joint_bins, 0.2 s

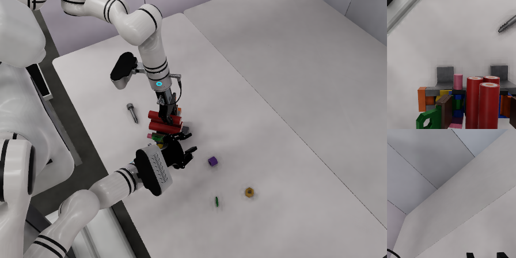R joints -27 104 -140 -122 -51 24 105, 341 -134 212, 90 26 -35, -4 -75 -66, 32. L joints -78 -105 124 66 116 86 -20, 358 2 153, 9 -9 -99, 71 70 0, 23. Camera 115 -540 935, 29 50 -82, 86 -51 0

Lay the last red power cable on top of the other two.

125 121 127 123 132 125 131 123 130 126 130 127 130 125 128 45
